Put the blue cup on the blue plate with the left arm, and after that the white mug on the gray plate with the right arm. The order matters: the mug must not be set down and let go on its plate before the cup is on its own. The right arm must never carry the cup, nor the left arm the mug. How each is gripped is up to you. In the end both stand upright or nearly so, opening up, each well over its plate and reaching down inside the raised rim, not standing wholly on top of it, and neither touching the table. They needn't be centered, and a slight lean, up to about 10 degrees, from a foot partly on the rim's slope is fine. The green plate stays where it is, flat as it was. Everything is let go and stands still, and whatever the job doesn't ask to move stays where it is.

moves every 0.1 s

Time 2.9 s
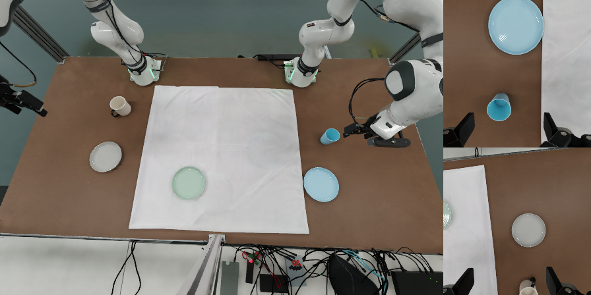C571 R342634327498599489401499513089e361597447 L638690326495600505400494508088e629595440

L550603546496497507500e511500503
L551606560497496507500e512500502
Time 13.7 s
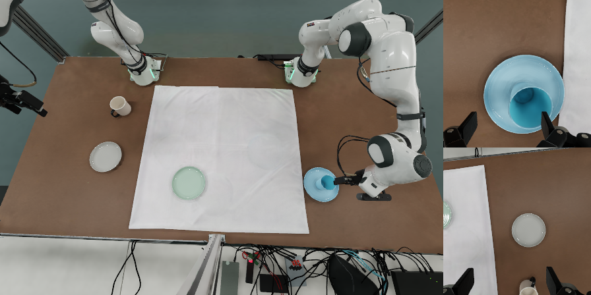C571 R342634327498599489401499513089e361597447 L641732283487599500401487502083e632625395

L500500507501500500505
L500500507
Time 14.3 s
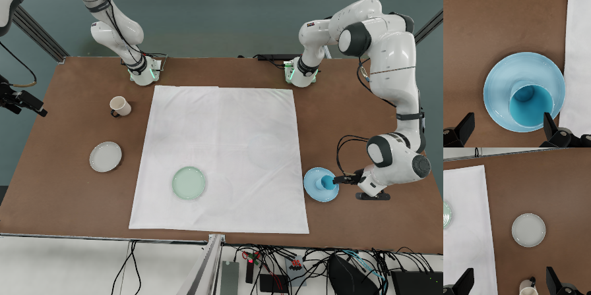C571 R342634327498599489401499513089e361597447 L641733284487599501401487502088e632625395

L500496502
L500497502
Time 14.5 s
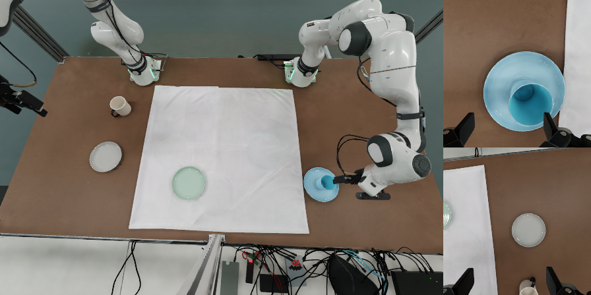C571 R342634327498599489401499513089e361597447 L641733284487599501401487502088e632624395

L500498501
hold
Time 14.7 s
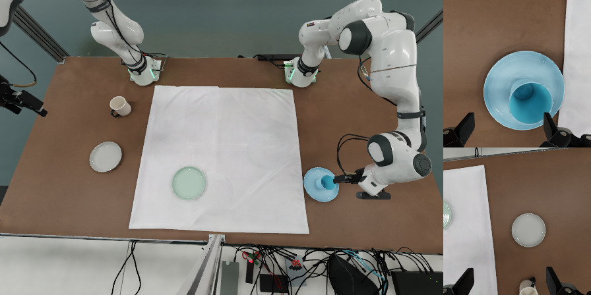C571 R342634327498599489401499513089e361597447 L641732284487599501401487502088e632624396

hold
hold
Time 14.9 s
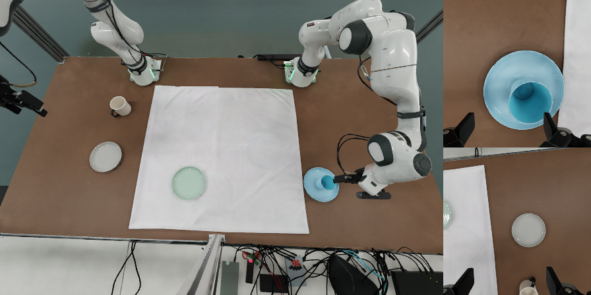C571 R342634327498599489401499513089e361597447 L641732285487599501401487502088e632624396

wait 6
R500502501e500500501
R500510502501500500500e500499503
R499521505502500500500e500498506
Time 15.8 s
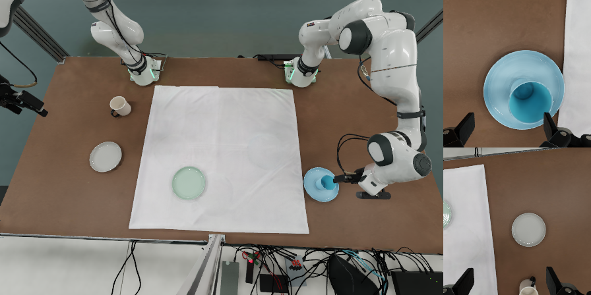C571 R342635327498599489401499513089e361597447 L641732285487599501401487502088e632624396

R499534509504500500500e500497510
R498547514505499500500e500496515
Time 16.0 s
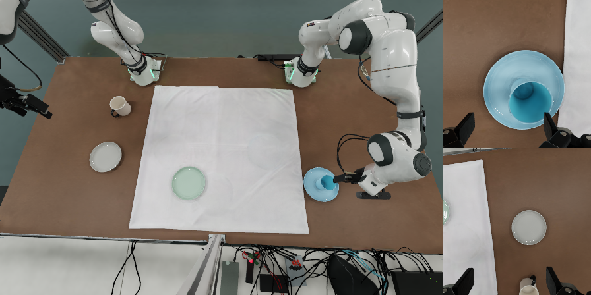C571 R342640328498600492401499513089e361597447 L641732285487599501401487502088e632624396

R498559521506499500500e500495520
R498568530506499501500e500494526
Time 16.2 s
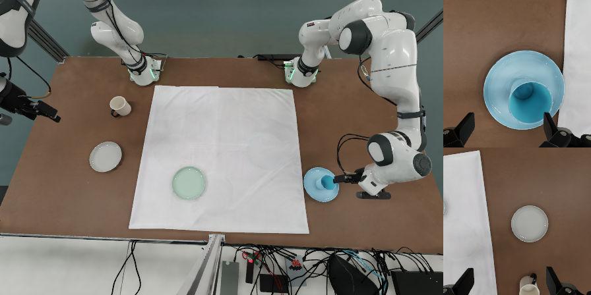C571 R342650329499600497401499513089e361597448 L641732285487599501401487502088e632624396

R499576540507498501500e501493533
R499581551507497501500e501492539
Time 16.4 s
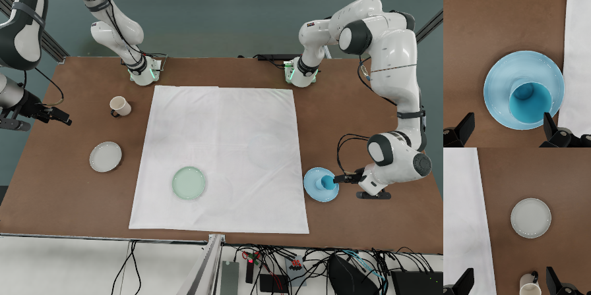C571 R343662333500600501401500513089e361597449 L641732285487599501401487502088e632624396

R500585562508496502500e502492542
R501587571508496502500e503492545
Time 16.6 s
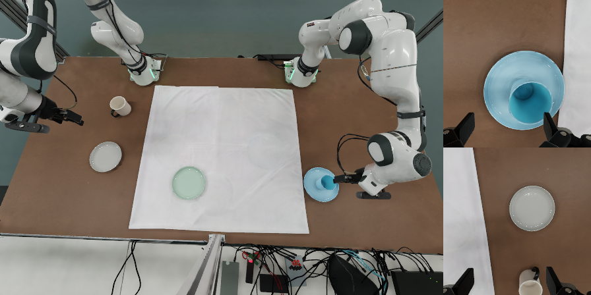C571 R343676340500600507401500512089e361596453 L641732285487599501401487502088e632624396

R503588578508495503500e503493546
R504586584507495503500e504494546
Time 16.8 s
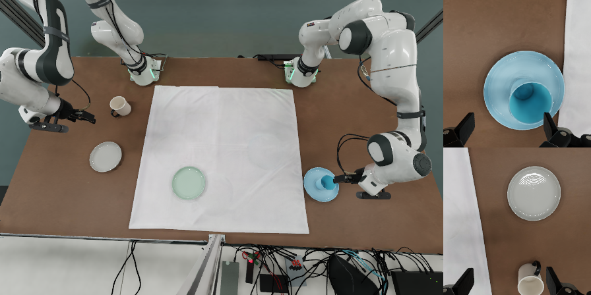C571 R344687348500599512401499511089e361595455 L641732285487599501401487502088e632624396

R505583588507494502500e504495546
R505578591507494502500e505496545
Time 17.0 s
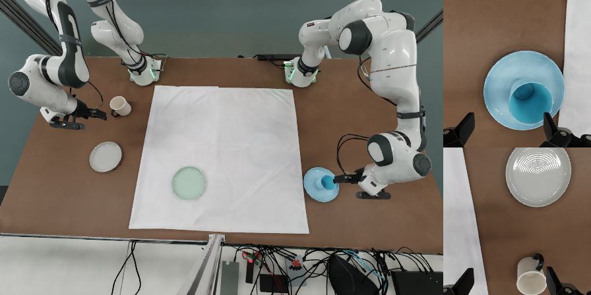C571 R346701359500599517400499510089e362595459 L641733285487599501401487502088e632624396

R504571592506494502500e505497544
R503563589505494502500e505498542
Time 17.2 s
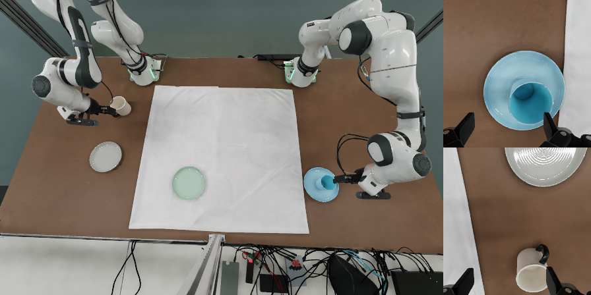C571 R348716375500597524400498507089e362594463 L641733285487599501401487502088e632624396

R503554584504495502500e505499540
R502545575503495502500e505500538
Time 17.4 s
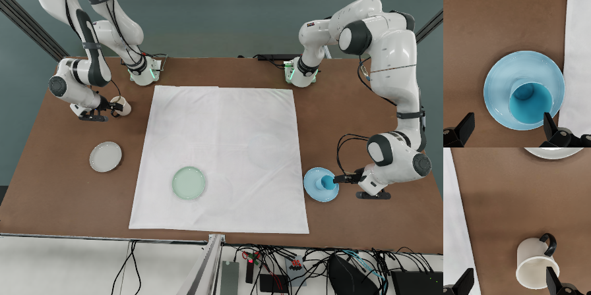C571 R349724385500596527400498506089e363594466 L641733285487599501401487502088e632624396

R501534564502495501500e505500535
R500524550500496501500e505501531
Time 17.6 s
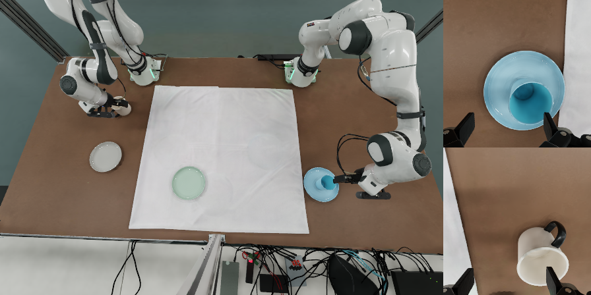C571 R351732397500595531400499505089e363594469 L641733285487599501401487502088e632624396

R498513534499496501500e505501527
R497504519498497502500e504501523
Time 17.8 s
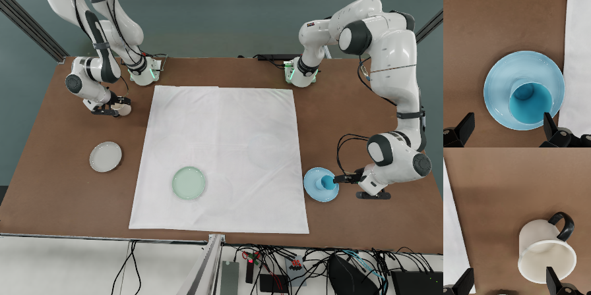C571 R352735402500595532400499504089e363594470 L641733284487599501401487502088e632624396

R496498509497497502500
R495495504497497502500
